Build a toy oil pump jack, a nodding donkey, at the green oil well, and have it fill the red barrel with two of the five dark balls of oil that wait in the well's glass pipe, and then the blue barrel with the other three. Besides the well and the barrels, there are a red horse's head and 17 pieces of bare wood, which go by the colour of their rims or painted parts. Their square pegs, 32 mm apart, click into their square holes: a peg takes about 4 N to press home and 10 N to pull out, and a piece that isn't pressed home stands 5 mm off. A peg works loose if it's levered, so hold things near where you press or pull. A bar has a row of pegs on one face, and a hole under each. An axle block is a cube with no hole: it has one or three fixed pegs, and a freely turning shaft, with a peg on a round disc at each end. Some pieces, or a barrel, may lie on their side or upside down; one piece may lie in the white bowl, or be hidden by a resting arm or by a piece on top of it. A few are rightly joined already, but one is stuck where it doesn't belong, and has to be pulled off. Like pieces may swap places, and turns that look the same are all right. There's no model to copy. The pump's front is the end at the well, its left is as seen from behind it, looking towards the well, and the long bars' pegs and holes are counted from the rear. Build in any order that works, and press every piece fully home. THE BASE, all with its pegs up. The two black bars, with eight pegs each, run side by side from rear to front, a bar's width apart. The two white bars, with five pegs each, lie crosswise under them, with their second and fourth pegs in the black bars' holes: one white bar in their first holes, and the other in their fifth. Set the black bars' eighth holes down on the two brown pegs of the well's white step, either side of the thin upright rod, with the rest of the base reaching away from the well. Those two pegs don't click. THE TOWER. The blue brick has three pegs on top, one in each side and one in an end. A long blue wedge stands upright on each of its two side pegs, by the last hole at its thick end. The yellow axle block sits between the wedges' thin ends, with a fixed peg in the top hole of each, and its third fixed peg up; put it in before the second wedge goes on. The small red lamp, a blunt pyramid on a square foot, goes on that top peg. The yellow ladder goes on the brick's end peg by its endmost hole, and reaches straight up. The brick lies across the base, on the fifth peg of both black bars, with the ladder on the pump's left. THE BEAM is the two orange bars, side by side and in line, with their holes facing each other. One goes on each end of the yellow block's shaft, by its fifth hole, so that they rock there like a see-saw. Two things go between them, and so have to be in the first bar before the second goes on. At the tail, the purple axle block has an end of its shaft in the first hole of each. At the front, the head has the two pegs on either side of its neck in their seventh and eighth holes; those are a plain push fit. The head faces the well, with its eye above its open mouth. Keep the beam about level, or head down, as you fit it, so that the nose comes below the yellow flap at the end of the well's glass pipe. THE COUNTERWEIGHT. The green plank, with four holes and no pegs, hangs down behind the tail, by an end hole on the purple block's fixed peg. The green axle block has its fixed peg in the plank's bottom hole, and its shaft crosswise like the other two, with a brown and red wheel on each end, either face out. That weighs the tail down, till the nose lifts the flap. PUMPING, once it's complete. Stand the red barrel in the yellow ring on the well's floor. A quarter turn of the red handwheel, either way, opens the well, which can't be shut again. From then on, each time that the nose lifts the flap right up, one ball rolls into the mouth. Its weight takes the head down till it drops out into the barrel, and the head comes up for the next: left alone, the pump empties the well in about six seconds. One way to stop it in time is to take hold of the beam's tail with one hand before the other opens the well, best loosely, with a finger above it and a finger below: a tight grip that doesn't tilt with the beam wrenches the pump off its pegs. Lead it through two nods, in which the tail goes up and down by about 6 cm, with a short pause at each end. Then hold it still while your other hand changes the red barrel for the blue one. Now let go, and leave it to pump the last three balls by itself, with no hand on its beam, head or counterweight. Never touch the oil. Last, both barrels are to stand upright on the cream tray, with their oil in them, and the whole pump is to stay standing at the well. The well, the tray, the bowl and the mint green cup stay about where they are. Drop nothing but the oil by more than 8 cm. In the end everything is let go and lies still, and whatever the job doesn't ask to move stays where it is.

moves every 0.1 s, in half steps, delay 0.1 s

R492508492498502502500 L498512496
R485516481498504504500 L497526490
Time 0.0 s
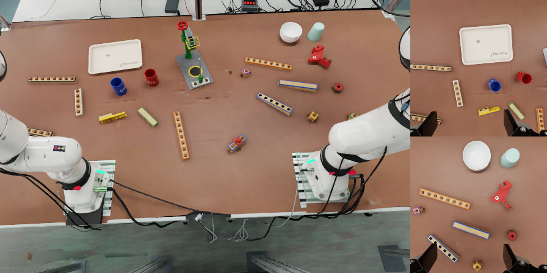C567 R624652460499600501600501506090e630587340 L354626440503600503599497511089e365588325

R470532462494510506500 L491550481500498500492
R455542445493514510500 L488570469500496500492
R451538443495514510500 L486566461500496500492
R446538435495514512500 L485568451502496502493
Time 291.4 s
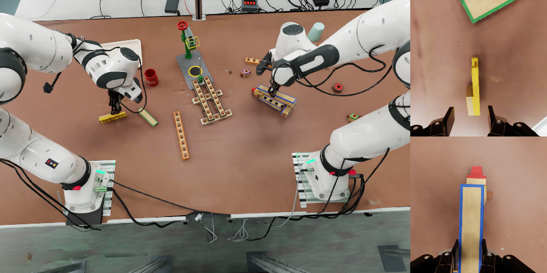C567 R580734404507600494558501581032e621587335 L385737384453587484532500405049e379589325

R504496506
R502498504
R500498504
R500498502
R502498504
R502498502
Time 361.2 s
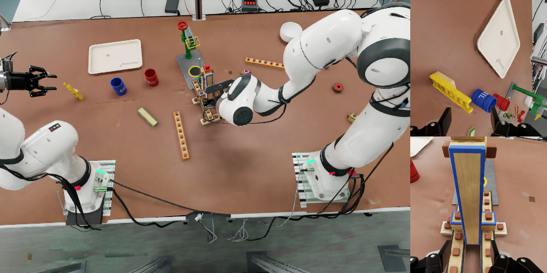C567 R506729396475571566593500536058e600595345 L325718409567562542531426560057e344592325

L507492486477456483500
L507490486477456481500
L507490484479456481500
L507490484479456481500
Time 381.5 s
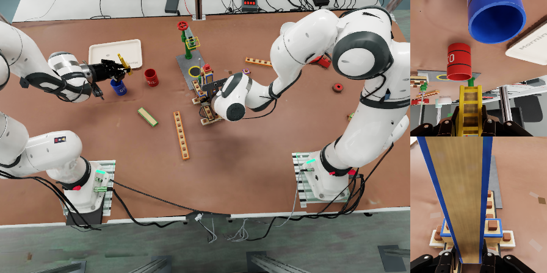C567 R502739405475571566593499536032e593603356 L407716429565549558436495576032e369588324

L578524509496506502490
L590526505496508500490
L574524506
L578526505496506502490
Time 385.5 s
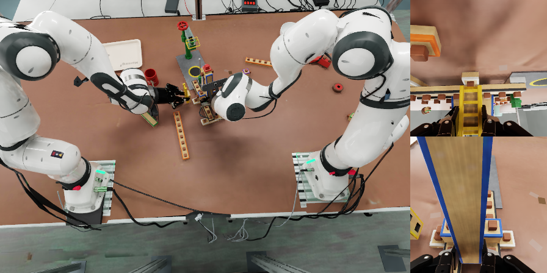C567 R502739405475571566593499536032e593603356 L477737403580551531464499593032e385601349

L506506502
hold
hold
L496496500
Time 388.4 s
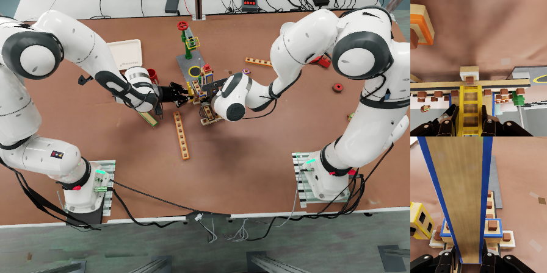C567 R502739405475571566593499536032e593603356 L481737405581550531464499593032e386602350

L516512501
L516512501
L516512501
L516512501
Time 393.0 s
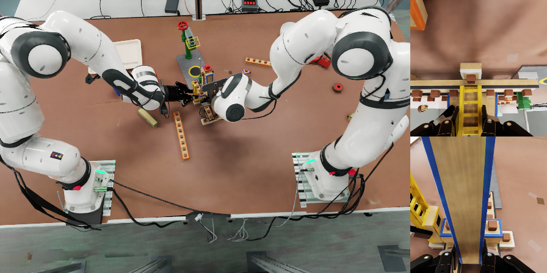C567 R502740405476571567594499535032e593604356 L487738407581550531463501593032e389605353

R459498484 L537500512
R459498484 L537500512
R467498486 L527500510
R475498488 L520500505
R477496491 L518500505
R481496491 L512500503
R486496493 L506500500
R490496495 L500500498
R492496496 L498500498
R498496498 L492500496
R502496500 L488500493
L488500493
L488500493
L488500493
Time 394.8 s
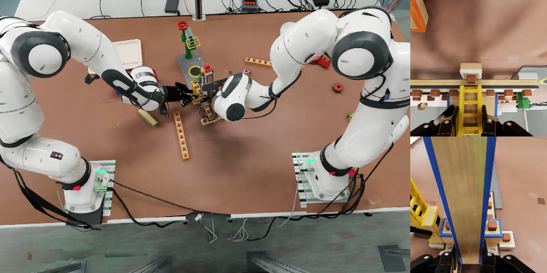C567 R502739405475571566593499536032e593604356 L486738407581549532463502593032e388606354

R504498500 L492500496
R504498500 L494502496
R506498500 L494502496
R506498500 L494502496
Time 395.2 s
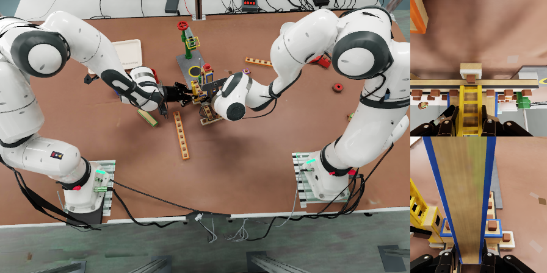C567 R502739405475571566593500536032e593604356 L486738407582548531463502593032e388606354

R506498500 L494502496
R506498500 L494502496
R506498500 L494502496
R506498500 L494502496
R506498500 L494502496
R506498500 L494502496
R506498500500500500526 L494502496500500502514
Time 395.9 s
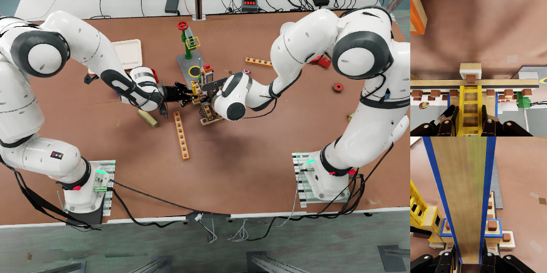C567 R502739405475571565593500536032e593603356 L486738407582548531464502593032e388606354

R506498500500500500526 L494502496500500502511
R506498500502502500526 L494502496500500502511
R504500498500502500519 L496498498500500500506
R498508492500500500506 L507486510
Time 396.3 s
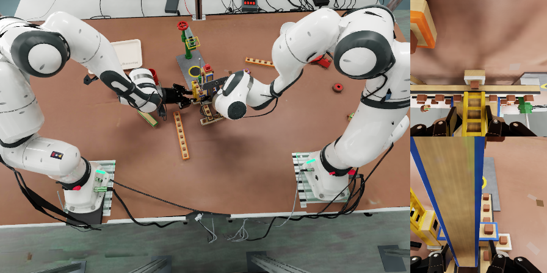C567 R503738407475571566593500536055e594603356 L484740404581550530464503593043e388606354

R495514488 L515480517
R493514490 L515480517
R490512493 L515482513
R490510495 L512486509
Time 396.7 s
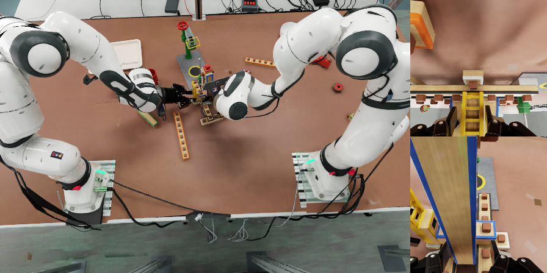C567 R504738406475571566593500536058e595602355 L484739406582549531464502593042e388605354

R490510497 L508494502
R492510500 L506498498
R494512502 L502502496
R494506498 L496498496
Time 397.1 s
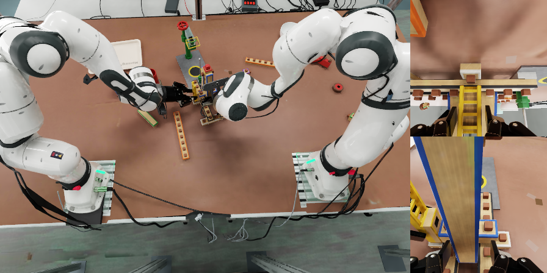C567 R503738405475571566593500536058e594602355 L485738406582548531464501593042e388605353

R496498494 L490496495
R499480482 L475486488
R504466470 L459476484
R508452458498500498500 L439464476
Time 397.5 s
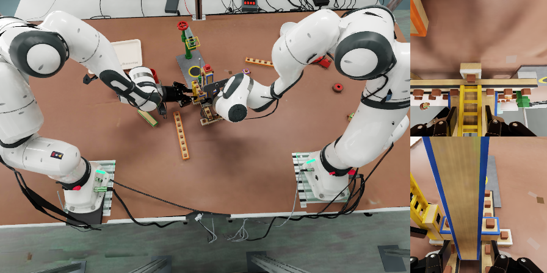C567 R503739404474571566593500536058e594602355 L485738406582548531464501593042e387604353

R515438451 L425454474498498502500
R503438450494498494500 L413444477496498506500
R487444451493494490500 L407438481493498510500
R484456461493492490500 L419444483493500512500
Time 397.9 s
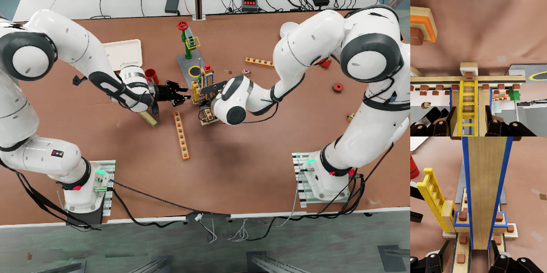C567 R500734397475572564593500537058e595600352 L476733405581549531464501593042e384599346

R464474466489490489500 L416444489493498516500
R444486471485488489500 L416446493491498519500
R426494472483486487500 L412444497491498521500
R410504469481484487500 L408442503491496523500
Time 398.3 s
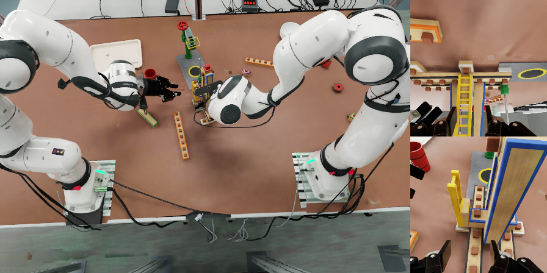C567 R495731392476576561591497541058e595600350 L465725405578556528465501594042e381592333

R400516466479484487500 L406440503491496523500
R398524466477484487500 L406440503493494524500
R396526470477484487500 L406440503493494524500
R395524472477484487500 L406442503493494524500
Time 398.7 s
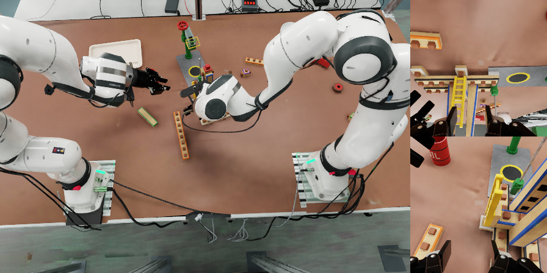C567 R483731387476582553588495548058e590604353 L453717406571566525466502594042e379588319

R397522474479484487500 L406442504493494524500
R395518472479484487500 L405442506493494524500
R395516472479484489500 L407440507491496521500
R394516470477484489500 L410440503491496519500
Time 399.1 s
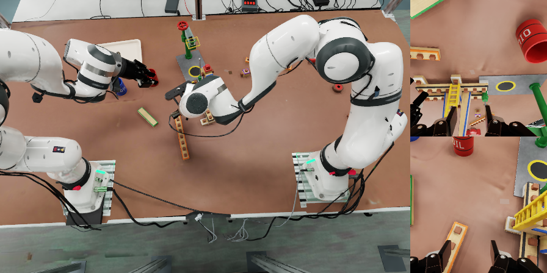C567 R469734382478587544583494555058e583612358 L440709408561576523465500594042e378586306

R393514472477482489500 L410440503491496518500
R391514472477482491500 L410440503491496519500e490504433
R391514474477482491500 L412442503489496519500e491506443
R395514474478484493500 L416440503489496519500
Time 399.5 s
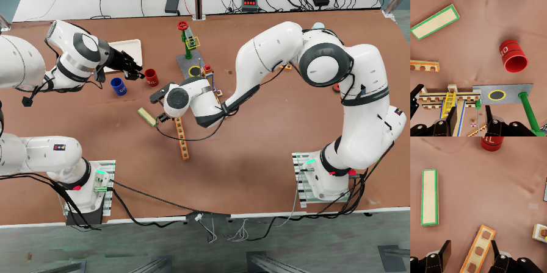C567 R456736378480592534578494563058e576622361 L427701410551584520465500594042e377586296

R399512476478484493500 L419438507491496518500
R405510476478486495500 L423436512491496518500
R427504484482488497500 L445450511493498512500
R442500491484492497500 L451454509493498510500
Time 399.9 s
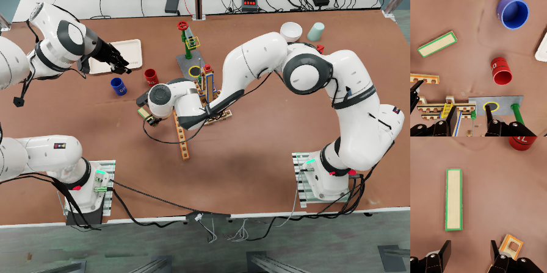C567 R444739374482595526573495568058e568633361 L415693410542589517464500593042e377587290

R456496495486492499500 L457462508493498510500
R464490496488494499500 L459464508493498510500
R468488496488494499500 L463464510494498508500
R472486494490494499500 L467466508494498506500
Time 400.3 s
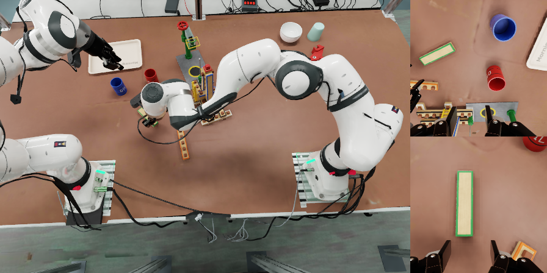C567 R439741373482596523571496570058e565639360 L409689411536592515464499593042e378588289

R474486494490494501500 L474470506496498504500
R478488495490496501500 L478474507496498504500
R482488497492496502500 L480476505496498504500
R486488497492496502500 L480476505496498504500
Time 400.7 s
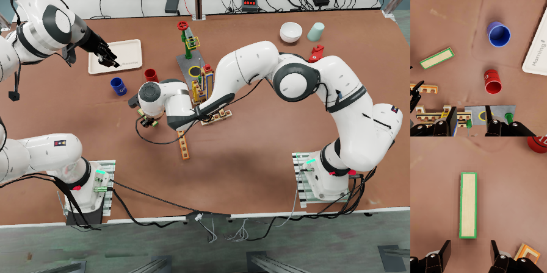C567 R438741372483596522571497570058e564641359 L405686412533593513464500593042e378588289

R486486497492496502500 L478476505
R486484497492496502500 L480476505496498504500
R488486499494496502500 L484480503
R492492500 L490482503
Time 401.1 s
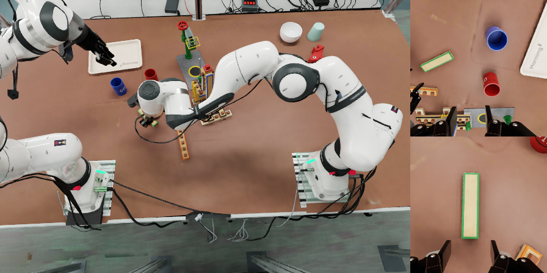C567 R437740372482596520570499571058e563641359 L403685412531594512464500593042e379588289

L494486502
L494488502
L494488502
L494488502
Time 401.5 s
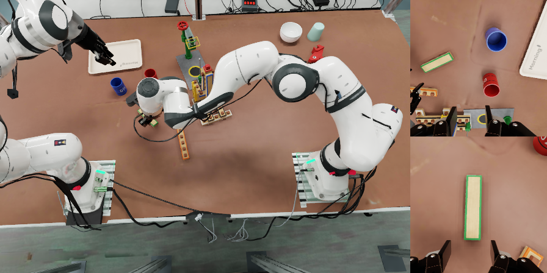C567 R436739372482597518570500572058e563642359 L403684412531594512464500593042e379588289

L494488502
L496492502
L498496502
hold
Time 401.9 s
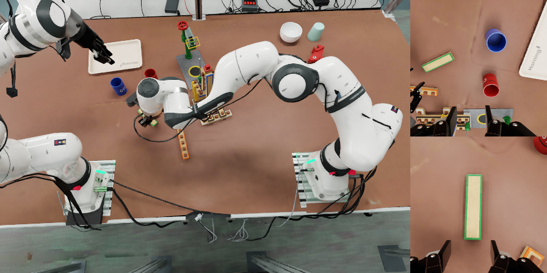C567 R436739372482597518570500572058e563642359 L402683412531594512463501593042e379588289

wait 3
R500504502
R498510504
R496526506
R492540508
R489552511
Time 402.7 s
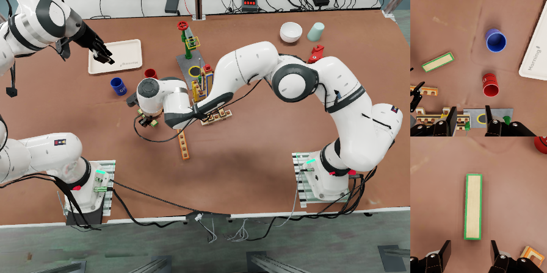C567 R436740372482597518570500572058e563643359 L402683413531594512463501593042e379588289

R485554513
R481548513
R477538509
R476530507504500504500
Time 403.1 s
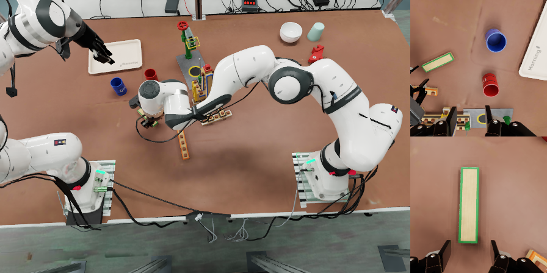C567 R437747373484597516570500571058e562647360 L402683413531594512463501593042e379588289

R476524507506500504500
R478520507506498504500
R480518507506498504500
R482518507506498504500
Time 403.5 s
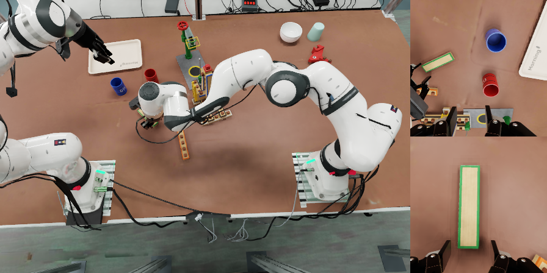C567 R436751373484597516570500571058e561650359 L402683413531594512463501593042e379588289

R482516507506498504500
R482514507506498504500
R482512507506498504500
R482508505506500504500
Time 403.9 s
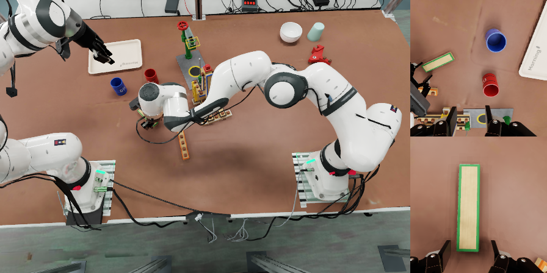C567 R435752374484597516570500571058e560651359 L402683413531594512463501593042e379588289

R484506505506500504500
R484504503506498504500
R486504503506498504500
R488504503506498504500
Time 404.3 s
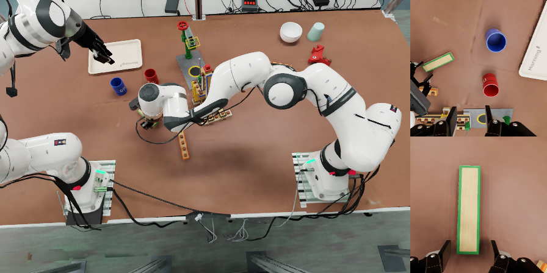C567 R434753374483597516570500571058e560652358 L402683413531594512463501593042e379588289

R492504502
R496502504
R498500504
R500498504
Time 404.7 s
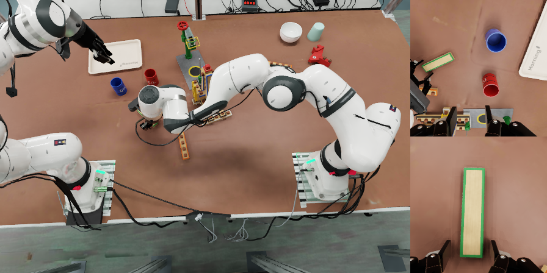C567 R433753374482597518569500572058e559653357 L402683412531594511463501593042e379588289

R500498504
hold
hold
R502500500500502500460
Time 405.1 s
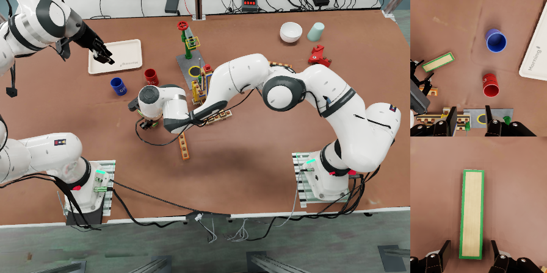C567 R433753374482597518569499572058e559653357 L402683412531594511463501593042e379588289

R502500500498502500460
R502500498498502500460
R502500498498502500460
R502500498498502500470
